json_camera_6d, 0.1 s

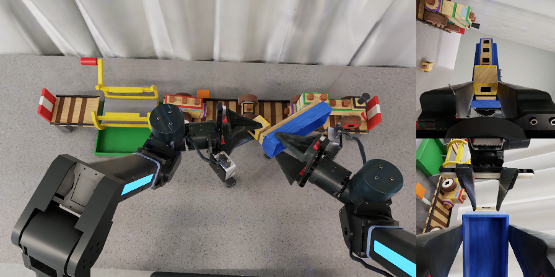R 140 12 617, -76 -53 37, -1 -56 -83, 52. L 98 -17 637, 99 -9 8, 2 -56 -83, 31. Camera 845, -1 -33 -94
{"right": {"position": [0.140, 0.012, 0.617], "rotation": [-0.647, 0.631, -0.428, -0.006, -0.565, -0.825], "gripper": 0.052}, "left": {"position": [0.098, -0.017, 0.637], "rotation": [-0.122, -0.825, 0.552, 0.019, -0.558, -0.829], "gripper": 0.031}}

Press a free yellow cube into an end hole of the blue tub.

{"right": {"position": [0.139, 0.008, 0.616], "rotation": [-0.651, 0.648, -0.396, -0.023, -0.537, -0.843], "gripper": 0.011}, "left": {"position": [0.110, 0.007, 0.623], "rotation": [-0.001, -0.846, 0.533, 0.041, -0.533, -0.845], "gripper": 0.000}}
